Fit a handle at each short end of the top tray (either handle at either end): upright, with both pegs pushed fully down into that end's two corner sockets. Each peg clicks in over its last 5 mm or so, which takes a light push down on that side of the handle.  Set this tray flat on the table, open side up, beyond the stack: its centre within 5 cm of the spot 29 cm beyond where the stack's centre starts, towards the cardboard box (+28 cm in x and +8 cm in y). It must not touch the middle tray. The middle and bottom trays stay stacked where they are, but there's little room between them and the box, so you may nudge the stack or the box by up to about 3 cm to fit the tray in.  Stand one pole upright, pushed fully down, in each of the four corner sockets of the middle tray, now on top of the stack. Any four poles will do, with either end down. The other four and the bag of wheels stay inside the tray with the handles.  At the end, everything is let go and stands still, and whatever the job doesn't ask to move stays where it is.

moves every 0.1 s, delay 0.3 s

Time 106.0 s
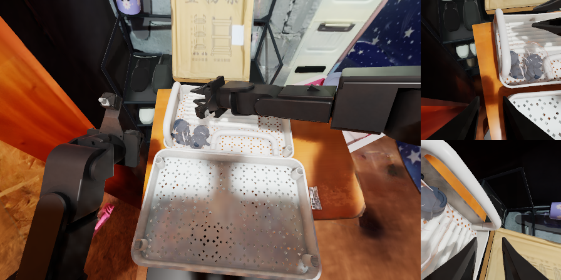C560 R488608351418539542481412543030e589550304 L457600309511569571599501484029e424603210

R499488503
R501493502
R501498501
hold
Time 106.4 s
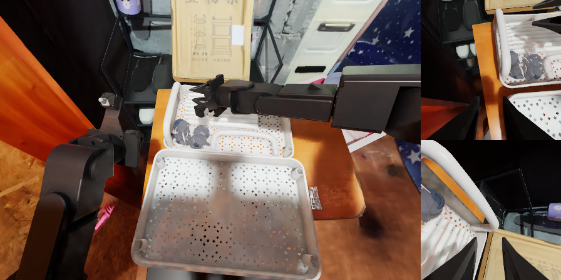C560 R487606351417538542481412543030e589549304 L457600309511569571599501484029e424603210

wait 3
R504502500497502497500 L496503486504498500500
R508504498493505494500 L491505472507496499500
R510502497493505493500 L488513456504495499500
R506501497496502496500 L492510470501497500500
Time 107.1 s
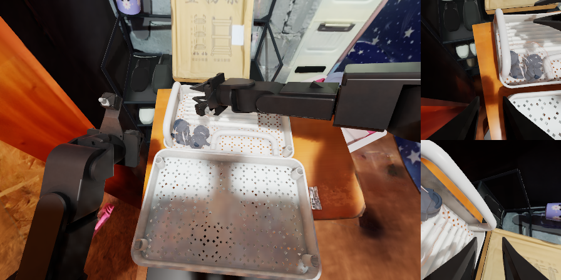C560 R488606351418540542481413545030e590548304 L457598310511565575599501484029e424602206

R504502497496502496500 L493506474503497501500
R507505496493504494500 L491504472508496500500
R509503496492505493500 L490515456504495499500
R506501499496503496500 L494514470500497500500
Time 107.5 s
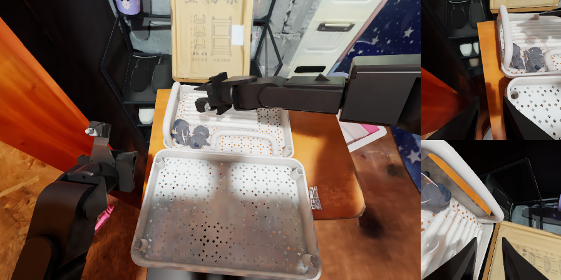C560 R491606350424549543477418553030e591545304 L454601299508561579599501489029e424597190

R504500499497502497500 L497512475501497500500
R507504497493504494500 L497511473507496499500
R508502498492505493500 L496525457503495499500
R504498501497503497500 L496523469498496500500
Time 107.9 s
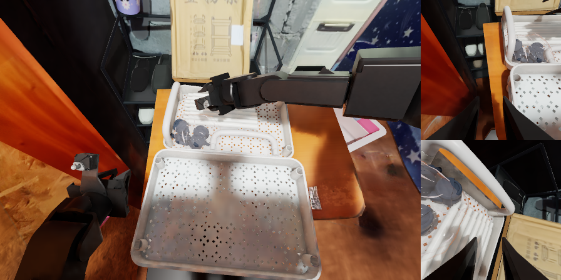C560 R494608349431559542474426562030e591542305 L451603288505553584600502492029e425588173

R503499500497503497500 L497522475499497500500
R507504497493504494500 L498519474505496500500
R507503498492505493500 L498532460501495500500
R502499502497503497500 L499528470497497499500
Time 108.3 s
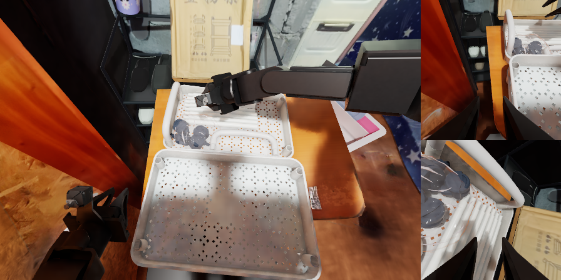C560 R498610348439568540473434570030e591540306 L451607278503545589600501496029e429579160

R502501501495504495500 L500516486496499500500
R508506498489507491500 L500505496e506499496
R509504500489507490500 L501503497
R506503501490507490500 L499502498
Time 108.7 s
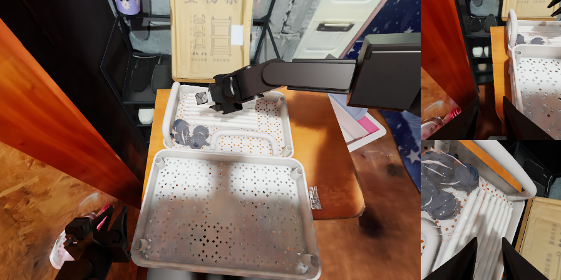C560 R502611347448577536472445579030e591538306 L450613269499541591600501501029e433573153

R503504499489507490500 L499502498
R504505498488507489500 L499502499
R506506500489507489500 L499502499
R506506500489507489500 L500502499
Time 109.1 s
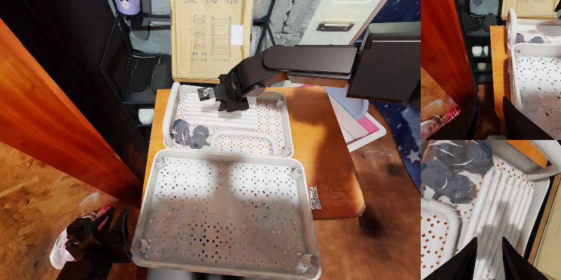C560 R509614345465590526476465590030e590535307 L451614268499541591600500501029e434573152

R508509498488507488505
R509511498489507488505
R509510499489508489500
R510510497488508488500
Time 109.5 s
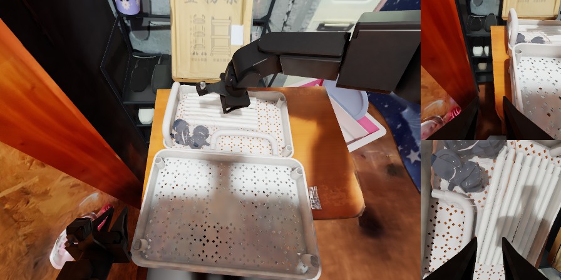C560 R514615343484598508484489598031e584534309 L451613268499541591600501501029e434573152

R511510498488507488500
R510510498489507488500
R507514499493505491500
R502518499497502495500
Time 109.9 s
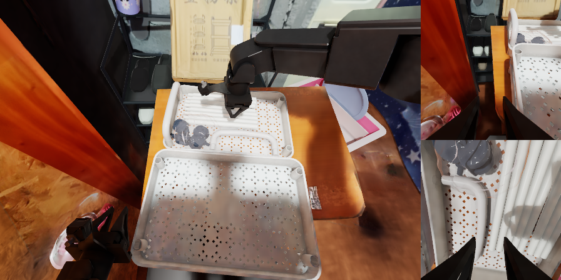C560 R520618340500600490496510599034e579533311 L451613268499541591600500501029e434573152

R499518495497500497500
R498519491496500498500e485506502
R496518491497500498500e485504502
R498514495499499496500
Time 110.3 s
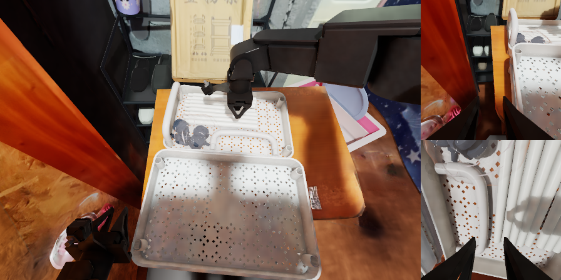C560 R524620342507599484503515599034e575534312 L451614268499541591600501501029e434573152

R496510497
R497511496498499498500
R497512496
R494511495
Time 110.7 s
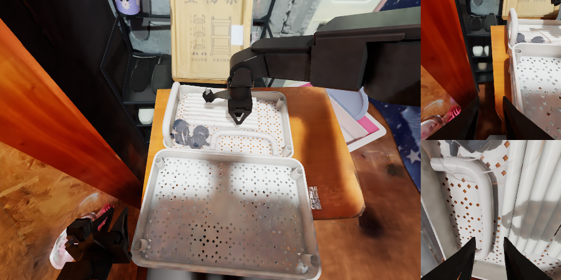C560 R525624339509598481504519598034e573535312 L451614268499541591600501501029e434573152

R494510493
R494508494
R494508494
R494508494
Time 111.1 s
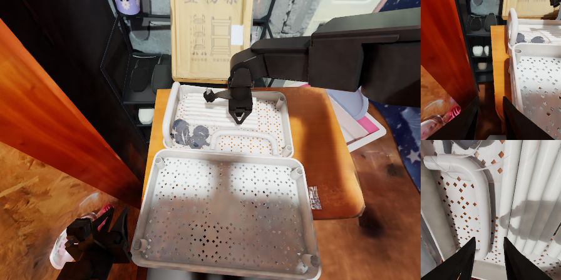C560 R526625340510598480506519598034e571536312 L451614268499541591600501501029e434573152

R495506495
R498504498
R500502500
hold
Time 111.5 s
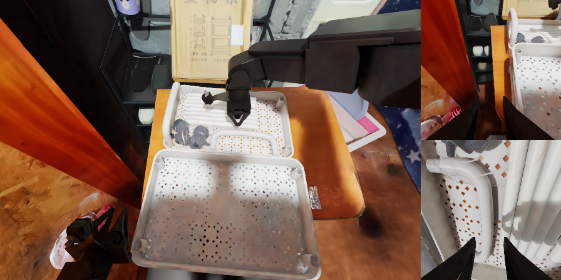C560 R524627339510597479504520598034e570537312 L451614268499541591600501501029e434573152

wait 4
R499510496500499501500
R497517492499498502500
R498514492
R500513496
R502511500
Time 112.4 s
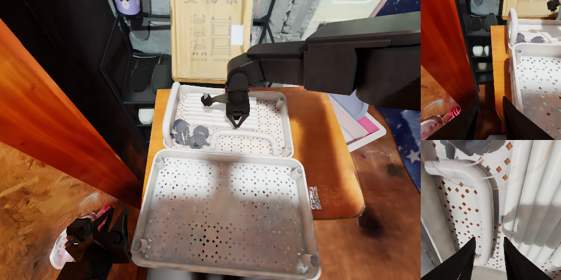C560 R524630337509597479503521598034e570538312 L451614268499541591600501501029e434573152

R503513498
R502512497
R501509499
R500507500
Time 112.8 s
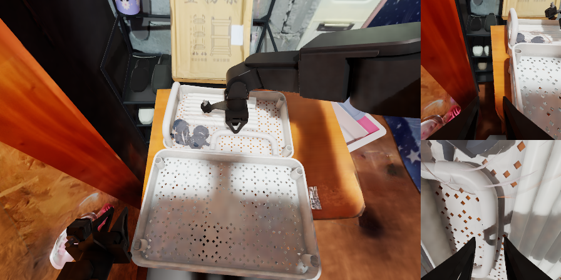C560 R524634336509597479503521598034e569541311 L451614268499541591600501501029e434573152

R501508499
R501508499
R501505500
hold
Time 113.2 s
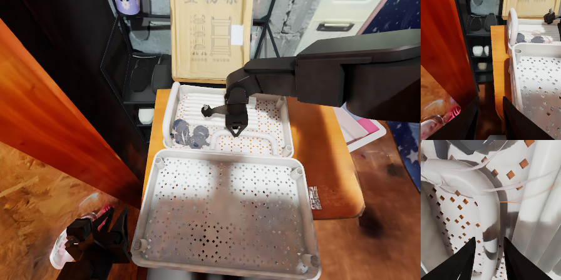C560 R524637335509597479502521598034e568543311 L451614268499541591600501501029e434573152

R501502502501500500494
R501504504501500500494
R501503502
R501503501
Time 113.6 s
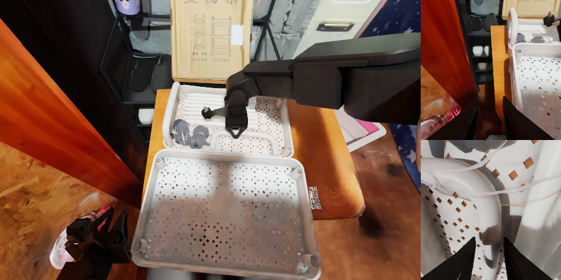C560 R524638335509597479502521598032e567544311 L451614268499541591600501501029e434573152

R501503499500500499472
R501503499500500499472
R499502499500500500482
R499502499500500500483
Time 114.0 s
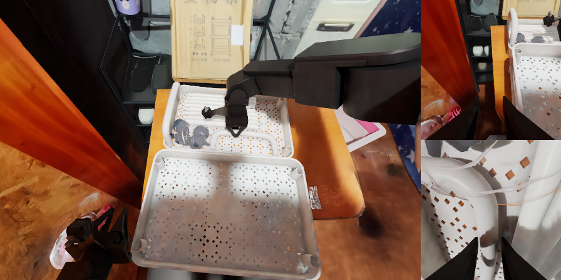C560 R524639335509597479502521598023e567544311 L451614268499541591600501501029e434573152

R500502499500500500483
R500502499
R500502499
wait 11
R500478501503497502490
R501455502506495505490
R507441504509490510490
R517440513513490511490
R518454506513490512490
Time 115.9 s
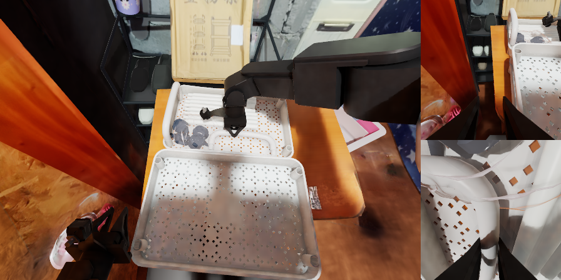C560 R521634332508598481497519598018e571540310 L451614268499541591600501501029e434573152

R515465500512489512490
R516470498511489512490
R518469503513489512490
R518468504513490512490
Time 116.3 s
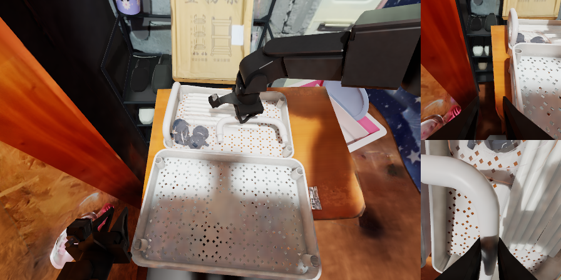C560 R528618335496600500480499598018e589530308 L451614268499541591600501501029e434573152

R519469503513490512490
R518470502513490512490
R519470502513491512490
R519471502513491511490
